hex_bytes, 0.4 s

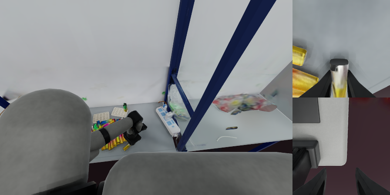R 260 884 2, 0 100 -1, 100 0 0, 38. L -98 702 286, -13 99 -11, 69 1 -73, 19. Base. Camera 717, 0 72 70, 100 0 0

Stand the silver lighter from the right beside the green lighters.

80080080080080080094386F81A7187DE8F97BCD6C800800800
